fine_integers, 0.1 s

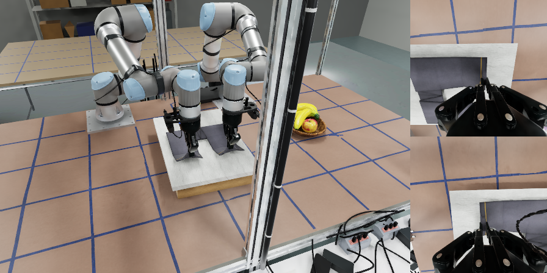R 640 -89 147, -1 0 -100, -100 5 1, 12. L 651 74 150, -1 0 -100, 100 -5 -1, 9. Camera 1498 -334 815, -78 28 -55, 34 94 0
64011,-8875,14738,21531,-22737,-50,1164,65068,7359,14981,-22791,-21580,69,887

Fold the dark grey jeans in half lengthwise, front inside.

64567,-8867,13942,21574,-22742,-39,27,65586,7273,14159,-22821,-21579,35,0
